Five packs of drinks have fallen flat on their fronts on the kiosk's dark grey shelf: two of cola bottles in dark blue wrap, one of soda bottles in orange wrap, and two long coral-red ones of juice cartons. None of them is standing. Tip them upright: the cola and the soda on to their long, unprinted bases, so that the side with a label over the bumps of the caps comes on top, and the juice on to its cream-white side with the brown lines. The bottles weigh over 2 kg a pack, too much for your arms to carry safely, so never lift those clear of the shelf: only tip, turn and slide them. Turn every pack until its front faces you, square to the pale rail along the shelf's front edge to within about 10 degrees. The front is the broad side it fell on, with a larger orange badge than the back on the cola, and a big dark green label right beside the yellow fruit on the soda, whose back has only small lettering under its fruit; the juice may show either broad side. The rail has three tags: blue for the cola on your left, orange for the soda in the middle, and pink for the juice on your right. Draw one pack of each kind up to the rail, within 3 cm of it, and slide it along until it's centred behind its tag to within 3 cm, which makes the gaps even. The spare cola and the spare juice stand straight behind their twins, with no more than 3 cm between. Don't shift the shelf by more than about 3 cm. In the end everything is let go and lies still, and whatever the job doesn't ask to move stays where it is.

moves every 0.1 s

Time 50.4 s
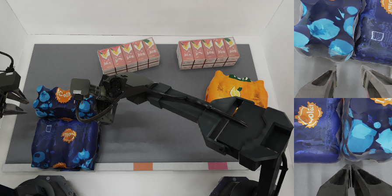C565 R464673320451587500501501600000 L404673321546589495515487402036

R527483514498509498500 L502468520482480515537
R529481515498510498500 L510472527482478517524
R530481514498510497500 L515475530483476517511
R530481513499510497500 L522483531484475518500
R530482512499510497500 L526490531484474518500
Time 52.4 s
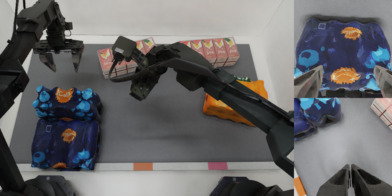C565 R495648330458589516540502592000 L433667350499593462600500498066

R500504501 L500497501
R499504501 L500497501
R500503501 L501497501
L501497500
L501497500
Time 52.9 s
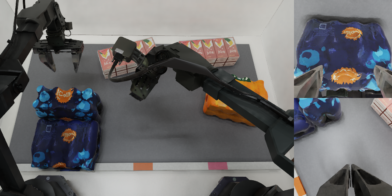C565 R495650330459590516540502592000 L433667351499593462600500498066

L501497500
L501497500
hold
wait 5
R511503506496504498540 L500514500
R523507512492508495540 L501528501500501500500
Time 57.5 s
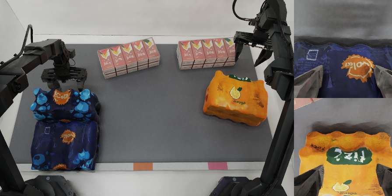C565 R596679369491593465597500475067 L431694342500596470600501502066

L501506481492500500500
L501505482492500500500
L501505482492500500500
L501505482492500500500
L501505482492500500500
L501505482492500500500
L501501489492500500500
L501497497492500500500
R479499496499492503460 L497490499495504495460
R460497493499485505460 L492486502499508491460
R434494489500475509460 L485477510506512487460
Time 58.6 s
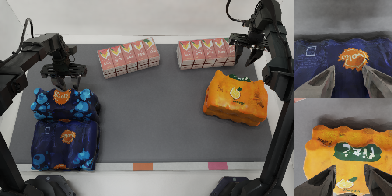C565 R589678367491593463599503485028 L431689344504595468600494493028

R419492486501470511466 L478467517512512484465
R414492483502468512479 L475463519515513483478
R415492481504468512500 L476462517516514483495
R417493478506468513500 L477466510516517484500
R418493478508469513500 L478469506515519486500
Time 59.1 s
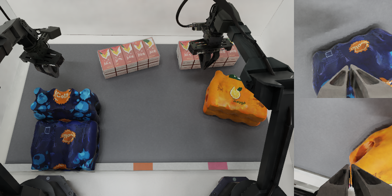C565 R555675360493593464594519529000 L423675350520597485591476467000

R418494476509469513500 L478476498514521488500
R418495475510469513500 L477480492513523489500
R418494474512469514500 L478487483512525490500
R417494473513470515500 L478492478511526491500
R418494472514470515500 L479496473511528492500
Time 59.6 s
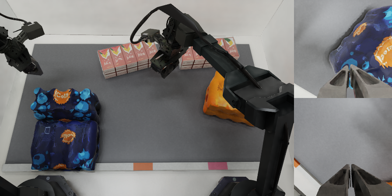C565 R516671348486597478561526575000 L413664346531595496561477424000

R419495471515471515500 L479499471511528492500
R419494469516471516500 L479501469511528493500
R419493468517472517500 L480502468511528493500
R424494470517474516500 L482502470510526494500
R429495472517477515500 L483503472510524494500
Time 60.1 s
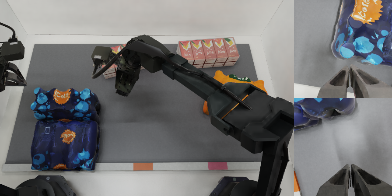C565 R484667335470595493521514597000 L405662336536593499521490403000

R443497476514481512500 L486503476508518494500
R454498481511485510500 L489504479506514494500
R475501490506492506500 L495505486502507495500
R489503497502497503500 L499507492499502497500
R498504501 L501507495498499497500
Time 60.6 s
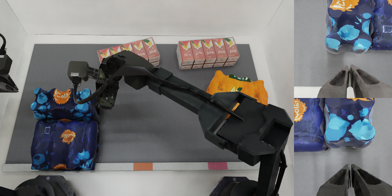C565 R466665328458591500500500600000 L400660329540592500500500400000

R500504502 L501507496498499497500
R501504502 L501507496498499497500
R501504502 L501507496498499497500
R501504502 L501507497
R500504501 L500506497
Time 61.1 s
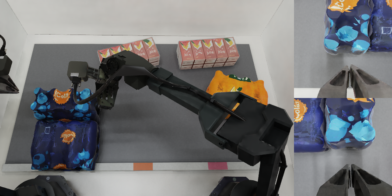C565 R466665328458591500500500600000 L401661329541591500501500400000

R501504501 L500505499
R501504501 L500503500
R501504501 L500502500
R501504501
R501504500
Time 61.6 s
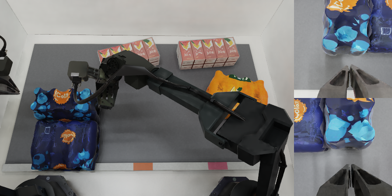C565 R466665328458591500500500600000 L401662328542591499501499400000

R500503500
hold
hold
hold
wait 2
R500512500 L500512500
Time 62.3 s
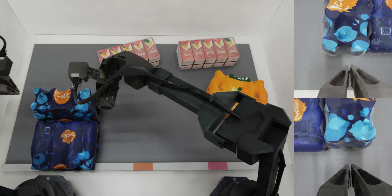C565 R466666328458591500500500600000 L401662328542591499501499400000

R500524500 L500524500
R501538500 L501538499
R501545500 L502546499
R499544500 L502546499
R498541499 L502543499
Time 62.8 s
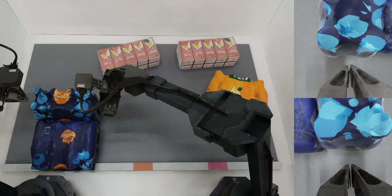C565 R466682328458591500500500600000 L401679329542591500501499400000

R493533499 L503537498
R488526499 L504533498
R487515499 L503526498
R486505499 L502521498
R475497494502497502500 L515511498499503499500
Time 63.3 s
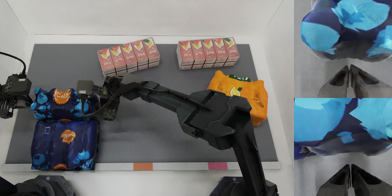C565 R464693329459591500501501600000 L401690329542591500501499400000

R464494490502496504500 L528504498498505498500
R464491488502495504500 L533500499498507497500
R469489488502495504500 L534499499498508497500
R482489492502497504500 L541498501498508497500
R494488496502499503500 L550499503498509497500
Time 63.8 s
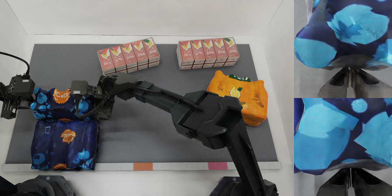C565 R460693329459591499498500600000 L403691328542591499500499400000

R504488498502500503500 L559498503498510497500
R512489499502500503500 L568499502498511496500
R519489498501500503500 L575499500498511496500
R520488497501499503500 L577499498498510495500
R522488495501499503500 L578498496498509496500
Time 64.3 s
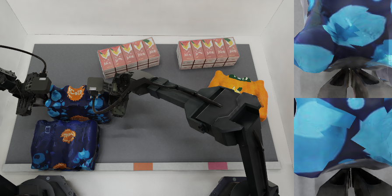C565 R472694332459591500501500600000 L415691331541591498497499400000

R522487494502499504500 L578498494498508496500
R522485492502498504500 L578498493498508496500
R521486491501498503500 L576498492498508496500
R521486491501498503500 L575498491498507497500
R520486491502498504500 L574497490499507497500
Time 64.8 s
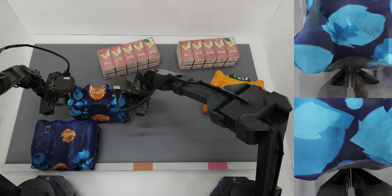C565 R490694334460592500502501600000 L433691331541591497496499400000

R521486491502498504500 L574497488499507497500
R521486492501498503500 L574497488499507497500
R521487492501498503500 L573497486499507497500
R521487492501497503500 L572496486499507497500
R521488491501497503500 L572496484499507497500
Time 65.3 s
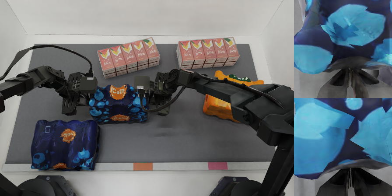C565 R509693334460591501502500600000 L452692331541591497496499400000

R521488491501497503500 L572496483499507497500
R521488492501498503500 L571496483499507497500
R521489491500498503500 L570496483499506497500
R520490491500497503500 L568496485500506497500
R520490491500497503500 L568496486501505497500
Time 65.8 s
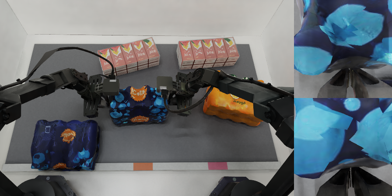C565 R527693333459591501501500600000 L470692329541591497497498400000

R516491490500496503500 L564495487501505498500
R514492489499496503500 L561495488501505498500
R508492489499496503500 L554495488501505498500
R503492489499495502500 L550495489501505497500
R497493490500495502500 L544495490501505497500
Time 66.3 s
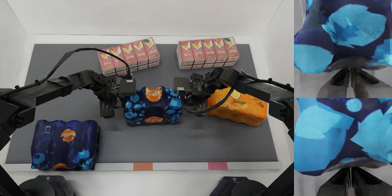C565 R538692333459591500500500600000 L481692329541591498499498400000

R493493489500494502500 L541494491501504497500
R491494490500495502500 L531495493501502498500
R490494492500496502500 L523495494501502498500
R495495494500499502500 L511496497501500499500
R502495496500501501500 L500498500501498500500
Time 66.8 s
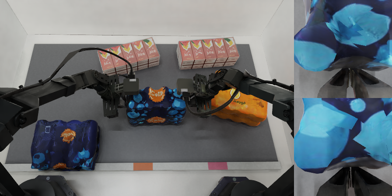C565 R541692332459591500499499600000 L483692330541591499501498400000

R501495497 L502497499
R500496497 L503497499
R499497497 L503497498
R499498496 L503497499
R499498497 L503497499
R499498497 L503497498
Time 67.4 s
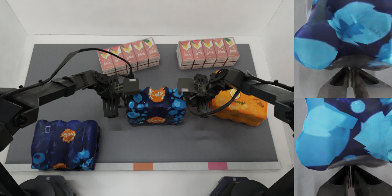C565 R541691331458591501499499600000 L483692330541591499502498400000

R499499497 L503496499
R499499498 L503496499
R499500498 L503497499
L503497499
L503498499
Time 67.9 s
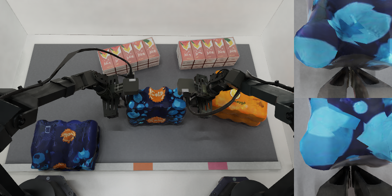C565 R541691331458591500499499600000 L483692330541591500503499400000

L503498499
L503498499
L502499500
L503499499
L502500499
R505494500 L497494499
R510488500 L492488499
R509469497503502500500 L482482496498500498500
R507456495505504499500 L473482494496500498500
R493441487508504499500 L453479490493500497500
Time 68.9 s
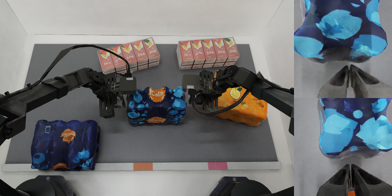C565 R543679330458591505502495600000 L481684327544590496498497400000

R482435481509504500500 L436475489492500496500
R458447472506500502500 L423474484493499496500
R441463467503497503500 L417476479494499496500
R430486464498494503500 L418481476496499497500
R426501464495494502500 L421485475496499498500
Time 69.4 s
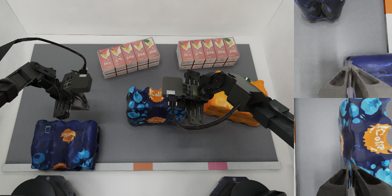C565 R524660318454588510502490599000 L455672320549586490494492401000

R426515466494495501500 L424488473497499498500
R425522469494496501500 L426490472498498499500
R424526474495499501500 L427489470500497499500
R422528476496501501500 L427489468501497499500
R426528481499503502500 L431489467501496500500
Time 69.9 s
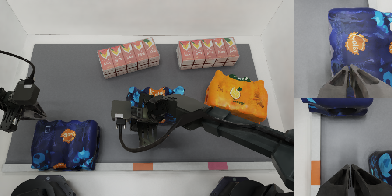C565 R490670301453588499499501600000 L422664307551586492493495400000

R430526486500504503500 L435489468502495501500
R443522490501503503500 L446490474502495501500
R453519493502503503500 L454492479502495502500
R471512497502502502500 L471497487500496501500
R484505500 L483501492499497500500
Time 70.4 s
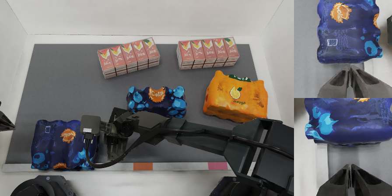C565 R471679295451587501503501600000 L406660299549587498496500400000

R492501504 L490503495
R493499505 L491503496
R494499505 L491503497
R496500503 L491503497
R497500501 L493503497
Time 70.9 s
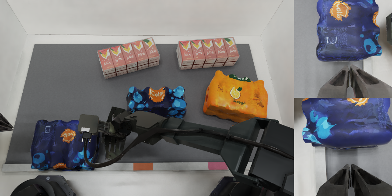C565 R470679296451587502504500600000 L404660298549587498497500400000

L496503497
L498501499
hold
hold
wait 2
L500513500
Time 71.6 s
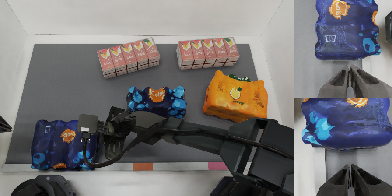C565 R470679296450587502504499600000 L404661298550587498497499400000

L500526499
L501542498
L503551497
R500515501 L503554496
R500530502 L504555496499498499500
